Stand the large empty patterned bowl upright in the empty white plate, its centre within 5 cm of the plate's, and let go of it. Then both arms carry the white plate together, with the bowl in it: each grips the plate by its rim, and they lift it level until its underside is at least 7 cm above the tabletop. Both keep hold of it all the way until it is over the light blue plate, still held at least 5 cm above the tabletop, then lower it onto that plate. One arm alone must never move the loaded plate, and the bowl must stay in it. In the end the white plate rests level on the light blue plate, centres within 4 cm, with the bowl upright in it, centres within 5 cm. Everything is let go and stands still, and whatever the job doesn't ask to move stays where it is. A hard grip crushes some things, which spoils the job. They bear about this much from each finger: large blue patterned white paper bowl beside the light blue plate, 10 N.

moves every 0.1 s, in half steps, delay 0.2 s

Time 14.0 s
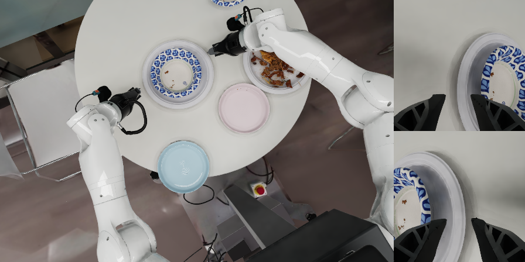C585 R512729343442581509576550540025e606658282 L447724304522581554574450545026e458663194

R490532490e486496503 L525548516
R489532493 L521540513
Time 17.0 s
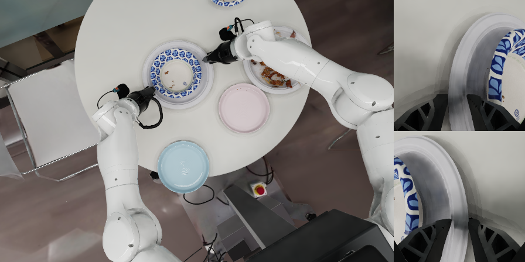C585 R507738339442581508577550540015e601658282 L457738310523582553574450545018e461662201

R496426505 L496426505e473474485
R495420499 L497420499e469470478
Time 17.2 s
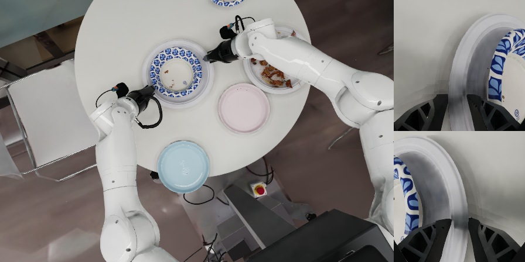C585 R508734339443581508577550540015e602657282 L457734309523582553574450546018e460661199

R495424491 L498424492
R500440472 L502442471
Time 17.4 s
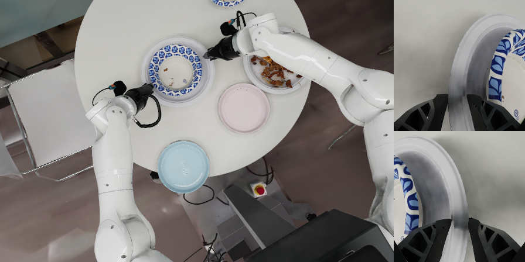C585 R508727338443581508577550540015e605655283 L457727309523582553573450546018e457659197

R499452459501498502490e539478503 L502452455501498502490
R500474436500496500490e542486497 L506474430
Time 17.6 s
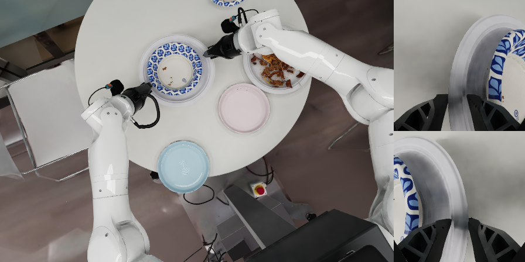C585 R508721336442581508577550540015e608653283 L457720307523582553573450546018e454657194

R504486422 L508488417503496501490e468482408
R503498408503496501490 L509500403e472478399
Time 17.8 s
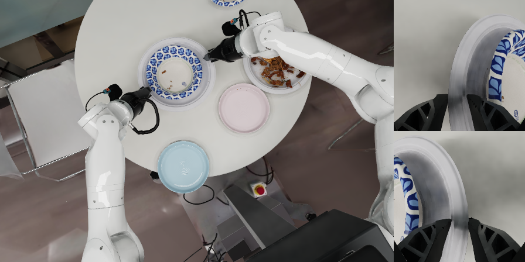C585 R508717331442581507576551540015e612652283 L457716301522582554573450546018e451656187

R505502405501496502490 L511504399498498501490
R507504404500496500490 L512504396
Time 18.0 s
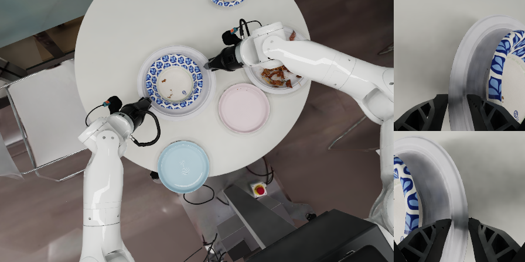C585 R508716323442581507576550541015e616651282 L457716292521581555572449547018e448654177

R505500405500496500490 L510502397501498502490
R505500405 L510504397501496502490
